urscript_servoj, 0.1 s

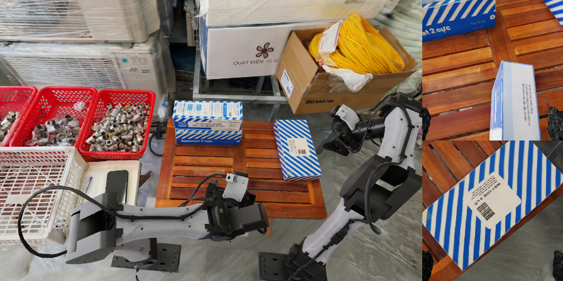R joints -30 117 114 -84 -31 -84, 389 -352 192, 29 43 -86, 81 -58 -1, 93. L joints -75 79 50 -36 -49 -53, 196 -17 152, 80 -8 -60, -16 -98 -8, 93. Camera -81 39 867, 53 2 -85, 8 -100 2
servoj([-0.5281, 2.0437, 1.9868, -1.4722, -0.5369, -1.4681]) # right
rq_move(2) # right
servoj([-1.3175, 1.3716, 0.8641, -0.6352, -0.8516, -0.9311]) # left
rq_move(4) # left

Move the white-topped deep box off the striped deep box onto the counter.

rq_move(0) # right
servoj([-1.3187, 1.3616, 0.8578, -0.6323, -0.8664, -0.9275]) # left
rq_move(1) # left
